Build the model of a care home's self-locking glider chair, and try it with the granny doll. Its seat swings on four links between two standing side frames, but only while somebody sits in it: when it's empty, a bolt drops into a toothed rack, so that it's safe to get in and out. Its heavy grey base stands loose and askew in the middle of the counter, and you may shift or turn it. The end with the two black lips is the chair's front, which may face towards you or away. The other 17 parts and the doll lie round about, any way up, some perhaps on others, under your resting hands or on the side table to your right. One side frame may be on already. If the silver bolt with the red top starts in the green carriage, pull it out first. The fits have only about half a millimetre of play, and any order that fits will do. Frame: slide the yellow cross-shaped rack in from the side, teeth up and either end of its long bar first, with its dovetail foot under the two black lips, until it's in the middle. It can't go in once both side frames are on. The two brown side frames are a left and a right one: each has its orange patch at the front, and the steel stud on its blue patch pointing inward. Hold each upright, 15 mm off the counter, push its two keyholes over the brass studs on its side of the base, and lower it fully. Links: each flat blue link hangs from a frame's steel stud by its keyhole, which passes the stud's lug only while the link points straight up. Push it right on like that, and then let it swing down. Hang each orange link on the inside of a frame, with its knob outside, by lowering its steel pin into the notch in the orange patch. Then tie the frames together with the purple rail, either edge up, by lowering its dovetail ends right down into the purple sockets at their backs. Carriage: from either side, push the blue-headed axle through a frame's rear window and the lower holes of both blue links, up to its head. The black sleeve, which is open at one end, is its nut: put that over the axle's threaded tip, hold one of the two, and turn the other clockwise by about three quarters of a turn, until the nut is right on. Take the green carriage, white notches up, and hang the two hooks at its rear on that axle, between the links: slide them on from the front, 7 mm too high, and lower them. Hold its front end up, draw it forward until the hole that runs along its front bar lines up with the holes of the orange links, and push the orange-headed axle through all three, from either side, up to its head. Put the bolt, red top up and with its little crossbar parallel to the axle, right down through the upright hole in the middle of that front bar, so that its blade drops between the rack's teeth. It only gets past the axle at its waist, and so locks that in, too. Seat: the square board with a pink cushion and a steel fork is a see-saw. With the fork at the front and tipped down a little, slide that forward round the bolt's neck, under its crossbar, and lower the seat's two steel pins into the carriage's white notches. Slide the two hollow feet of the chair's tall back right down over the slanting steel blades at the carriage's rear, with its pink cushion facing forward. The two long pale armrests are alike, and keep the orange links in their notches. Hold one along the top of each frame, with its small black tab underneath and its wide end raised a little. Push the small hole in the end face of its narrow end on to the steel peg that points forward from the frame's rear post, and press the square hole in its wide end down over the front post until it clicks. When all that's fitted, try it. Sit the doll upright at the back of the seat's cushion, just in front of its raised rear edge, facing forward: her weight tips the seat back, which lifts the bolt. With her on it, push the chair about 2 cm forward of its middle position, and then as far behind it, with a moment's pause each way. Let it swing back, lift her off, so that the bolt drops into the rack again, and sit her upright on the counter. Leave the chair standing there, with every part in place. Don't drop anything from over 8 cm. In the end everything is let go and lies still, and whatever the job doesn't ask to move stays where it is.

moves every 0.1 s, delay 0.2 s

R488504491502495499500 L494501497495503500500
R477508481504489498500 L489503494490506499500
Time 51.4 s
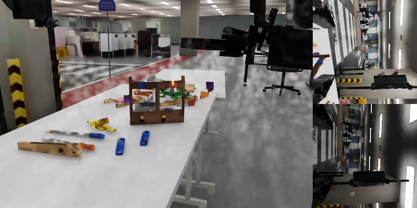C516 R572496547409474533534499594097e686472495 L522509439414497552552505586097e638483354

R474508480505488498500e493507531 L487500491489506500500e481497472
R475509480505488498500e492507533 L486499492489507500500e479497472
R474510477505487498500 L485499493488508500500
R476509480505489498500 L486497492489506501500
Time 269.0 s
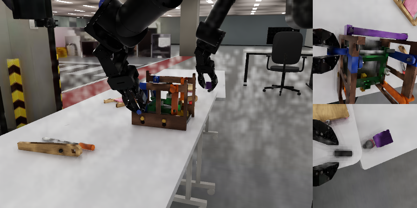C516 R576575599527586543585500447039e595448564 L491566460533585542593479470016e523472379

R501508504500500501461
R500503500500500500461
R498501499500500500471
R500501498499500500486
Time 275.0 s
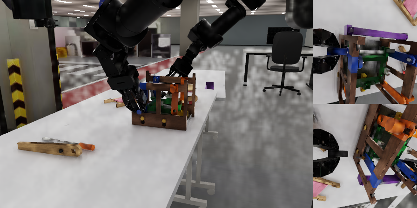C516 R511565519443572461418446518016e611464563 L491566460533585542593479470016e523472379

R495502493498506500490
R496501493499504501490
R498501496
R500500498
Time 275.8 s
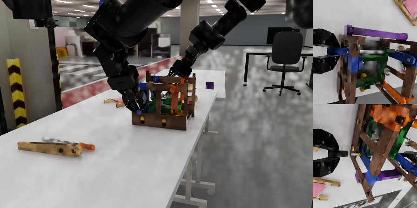C516 R508566516439571464421445526016e610466562 L491566460533585542593479470016e523472379

R498500497
R497500494499500499490
R497499493
R497499494
R497499493
R497498491
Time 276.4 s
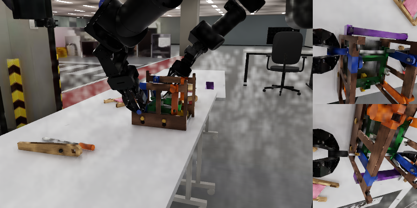C516 R508566514440571464420446527016e609467562 L491566460533585542593479470016e523472379

R496498492
R496498491
R497498490
R497499490
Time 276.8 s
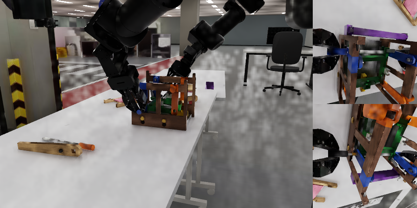C516 R507566512440571464420446527016e609467561 L491566460533585542593479469016e523472379

R497499491
R497499491
R500500500
R500500500500500500490
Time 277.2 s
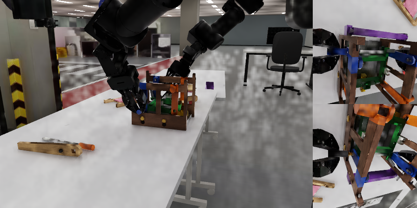C516 R506566510440571465420446527016e608468561 L490566460533585542593479470016e523472379

hold
hold
hold
hold
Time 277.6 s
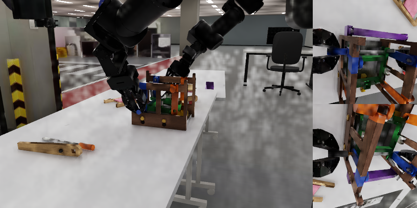C516 R506566510439571465421446527016e607468561 L490566460533585542593479470016e523472379

R501500499
R501499499500498500490
R500499496
R499500495
R498501494
R500500500
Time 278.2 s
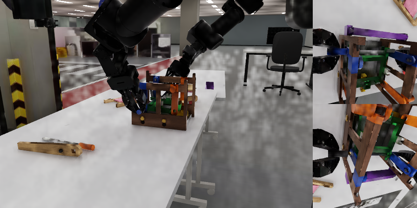C516 R506566509440571464420446527016e607468561 L490566460533585542593479470016e523472379

R500500500
hold
hold
hold
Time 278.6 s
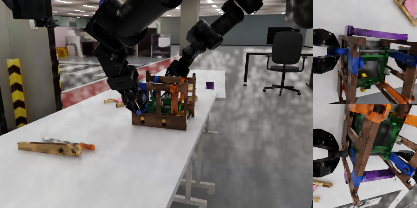C516 R505566509440571464420446526016e607468560 L490566460533585542593479470016e523472379

R500501501499501495490 L500500500502500508490
R500501500497501490490 L500500500505500516490
R499500498496500489490 L503499499506500518490
R499500499496500489490 L504499499506500518490
R500500500497500489490 L503500499506501518490
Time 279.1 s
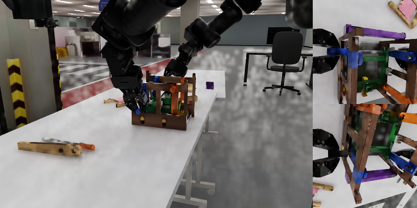C516 R505566509446575462416454528016e605468560 L490566461519587546595495469016e525472371

R499500500497500489490 L503500500506501518490
R499500499496500489490 L503500500506500518490
R499500499496500489490 L503500499506500518490
R499500499496500489490 L503500499506500518490
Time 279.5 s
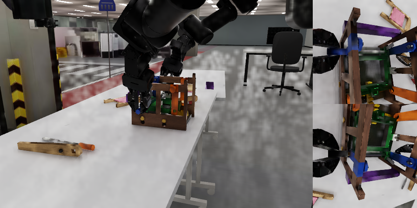C516 R505566509459581458410470530016e600467559 L490566461495584554592524470016e530473359

R499500499496500488490 L503500499506500518490
R499500500497500488490 L503501499506500518490
R499500500497500489490 L502501499506500518490e517512489
R499500499496500489490 L502501499506500518490
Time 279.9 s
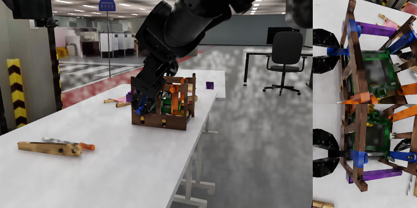C516 R505566508474584453406488531016e594468557 L490566461473575561581552474016e535476352

R498500499496500489490 L502501498506500517490
R498500500496500489490 L502501498506500517490
R498500500496501489490 L501501499506500518490
R498501501497501489490 L501501500506500518490
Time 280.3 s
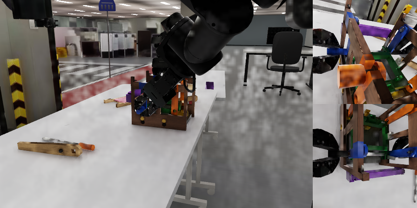C516 R505566508488585448405506531016e587468553 L490566460454559567564574479016e541481349

R498501501497501489490 L501501500506500518490
R498501501497501489490 L500502500506500518490
R498501501497500489490 L500502500505500518490
R498501500496500489490 L500501499505500519490
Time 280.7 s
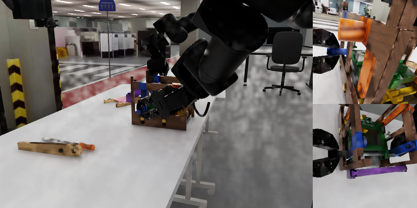C516 R505566508502583444408523531016e578470546 L491566460441538571541590487016e546486351

R498501500496501489490 L500502499506500519490
R498501501498501494490 L499502499503500510490
R498501501
Le504502499
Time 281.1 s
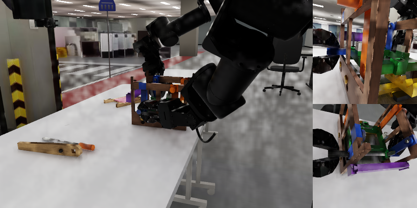C516 R505566507515578439413539529016e569472536 L491566460434516573517598494016e550493357

Le504502499
hold
hold
hold
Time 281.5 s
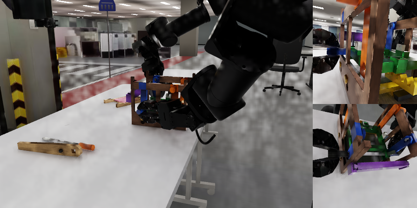C516 R505566508515578439413540529016e568472534 L491566460434515573517598494016e551494357

R500500500500500500514 L500500500500500501514
R500500500500500500514 L500500500500500501513
R500500500500500500511 L500500500500500500511
R500500500500500500505 L498499499500500500505
L498499499
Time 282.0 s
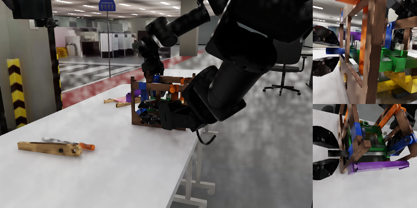C516 R505566508515578439413540529025e568472534 L491566461434515574516598494025e551494357

L498499499
hold
hold
R500500500503500508500 L499500500498500492500
R500500500505500516500 L499500500495500485500
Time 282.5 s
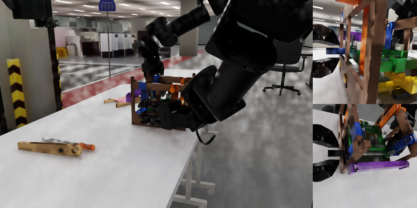C516 R505566508515578439413539529028e570471536 L491566461434515574517598494028e551493357

R505498498505499517500 L499494502495500483500
R505499496505499517500 L500494503496500482500
R504498496505499518500 L499494503496500483500
R504499498505499517500 L499495502495500483500
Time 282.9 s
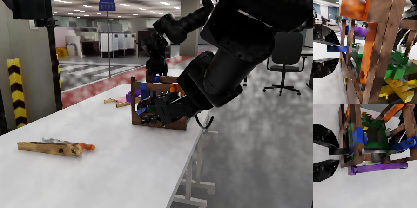C516 R504566508496584446407517532028e580469548 L491567460440535572538592487028e548489352

R504499497505499517500 L499495502495500483500
R503499497505499518500 L498495502495500483500
R504500498505499518500 L497495502496500483500
R505500498506499517500 L497495502496500483500
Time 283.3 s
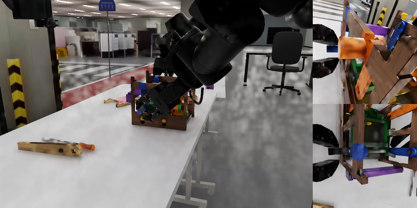C516 R503566508474584453406489532028e593468556 L492567460452556568561577480028e544483349

R506501497506499517500 L497495502495500483500
R505501497505499517500e523506503 L496494503495500483500
R506502498505499516500e521507502 L496495503495500483500e491498510
R504501498505500517500 L495496502495500483500e491499512
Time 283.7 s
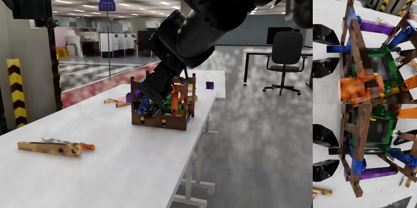C516 R503565508451578460413460529028e602468559 L492567460470572563579555475028e539479350

R503501498505500518500 L495497502495499483500
R505503498505499517500 L494498501495499483500
R506503499506499516500 L494498501495499483500
R504503500506500516500 L494498500494499483500
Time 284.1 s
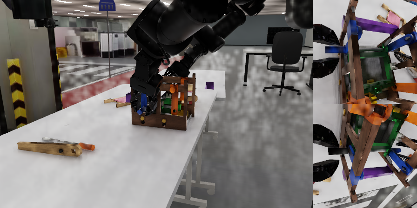C516 R503565508432564466427436525028e609471559 L492566460491582556591530471028e535478356

R504504500506500517500 L495498501494499483500
R504505500506500517500 L494499501495499483500
R504506500506500516500 L494500500495499483500
R503505500506500516500 L494499500494499483500
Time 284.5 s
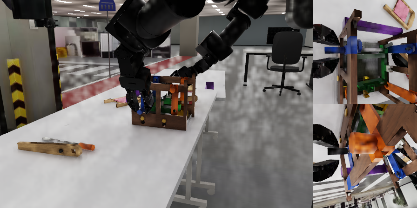C516 R504564507417546470447417518028e611475557 L492566460514586549595502470028e529476365

R503505501503500509472 L495499500496499491472
R503505501501500502472e505506496 L495501500499499498472
R500501502500500500482e505503498 L500502499500500500481
R500501502500501500485 L500502498500500500484
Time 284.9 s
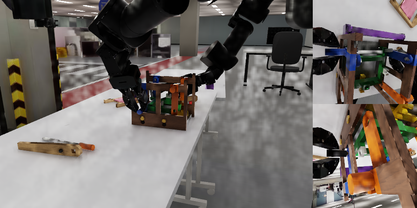C516 R505565507410533472463408513018e612480554 L491565461529585545594483471018e526475376

R500500502501501500485 L500502499500500500484
R500500501501500500485 L500502499499500500484
L501502499
L500502498
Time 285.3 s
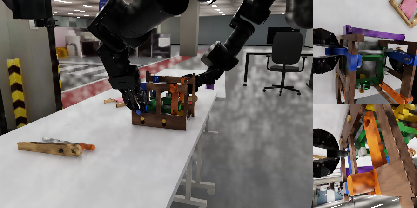C516 R504565507409532473463408513017e613481553 L490565461529584545594483470017e526475376

L500502498
L500502499
L501501499
L500501498
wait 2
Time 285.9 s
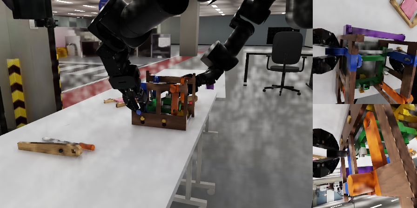C516 R505566507410533473463408513017e613480554 L491565461529584545594483471017e526475376

hold
R500500500497500492490 L500501499502500508490
R500500500494500484490 L500501499505500515490
R500499499494500482490 L504501498506500517490
R500499499495500482490 L504501498505500517490
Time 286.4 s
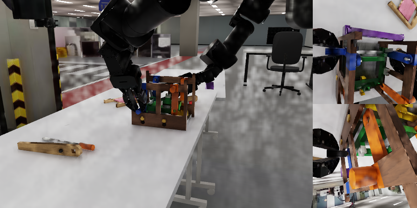C516 R504566507412539472456412516017e613479555 L490565461522586547595492470017e526475372

R500499499494500482490 L504501498505500517490
R500499500494500482490 L504501498505500517490
R500500500494500481490 L504502498505500517490
R499500500495500481490 L504502498505500516490
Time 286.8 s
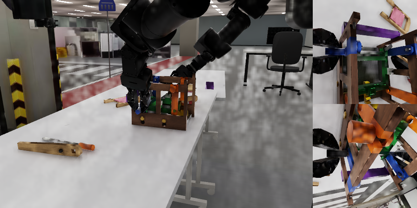C516 R504566507426559467434429523017e611473558 L490565461499584554594520471017e531477360

R499499500495500482490 L504502498505500516490
R499500500494500482490e488501497 L503502497505500517490
R498500500494500482490e486503495 L503502497506500517490
R497500500494501482490 L503502497506500516490
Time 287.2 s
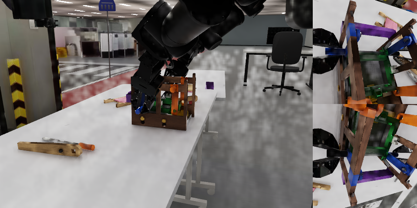C516 R505566507445574461416453528017e607471559 L490565462478576560585546473017e537479353

R498500501495501482490 L503502498505500516490
R498500502495500482490 L503502498505500516490e517512494
R497500502494500482490 L503502498505500516490e517513496
R496501502495501482490 L502502498506499516490
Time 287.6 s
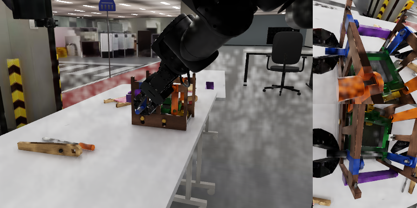C516 R505566506467582454407480531017e599472556 L490565461459562567569569478017e542482349

R497501502495501482490 L500502499505499517490
R497501503495501482490 L500502499505500517490
R497501503495501482490 L500502499505500517490
R497501503495501481490 L500503498505499517490
